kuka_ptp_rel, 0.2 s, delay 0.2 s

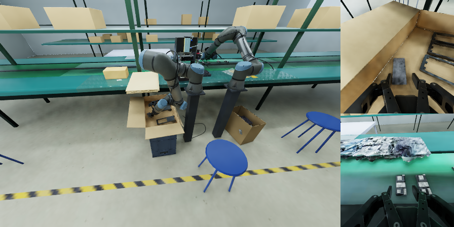R joints -82 -143 -78 -6 83 8, 902 -267 785, 70 -5 -71, -7 -100 0, 62. L joints 43 -158 -136 19 53 100, 9 643 489, 52 35 -78, 56 -83 1, 64. Camera -926 608 1254, 77 -13 -63, -17 -99 0

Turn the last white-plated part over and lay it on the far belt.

L: PTP_REL {A1 0.16, A2 -0.05, A3 0.38, A4 -0.08, A5 -0.31, A6 0.01}
L: GRIP(24.1)
